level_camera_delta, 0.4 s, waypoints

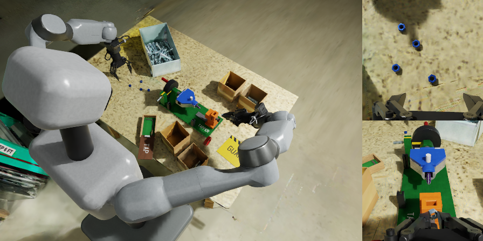R 213 990 635, -60 62 50, 64 0 76, 14. L -326 1081 961, 19 96 -20, -73 0 -68, 88. Camera 1143, 0 85 52, 100 0 0

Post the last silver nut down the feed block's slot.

R486506512517502519486 L500500500500500500501
